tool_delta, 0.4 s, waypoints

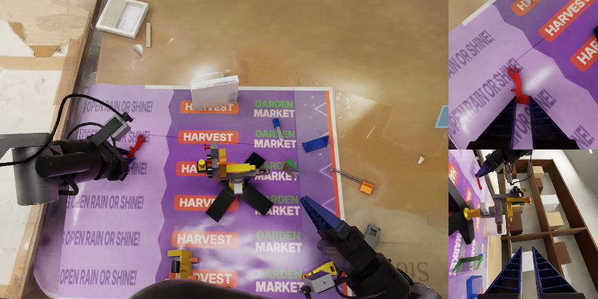R 155 688 145, -71 -16 69, 13 -99 -10, 19. L -232 849 295, 38 84 40, 72 1 -70, 23. Camera 862, 0 94 34, 100 0 0

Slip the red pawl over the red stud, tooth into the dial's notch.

R500500500500500500501 L581519417533517461477
